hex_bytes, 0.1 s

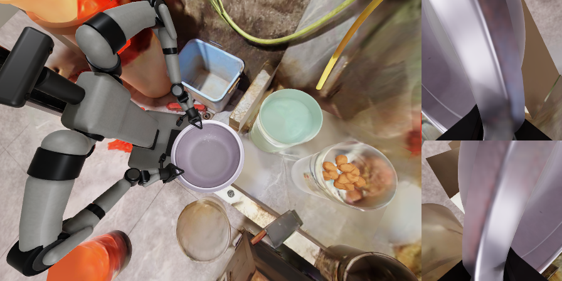R -254 763 9, 60 80 7, 70 -56 45, 16. L -156 781 271, 34 76 -55, -22 63 74, 14. Camera 1063, -12 97 23, 99 12 0

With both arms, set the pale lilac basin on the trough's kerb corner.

7FA7FE803800800800FFF800800800800800800FFF
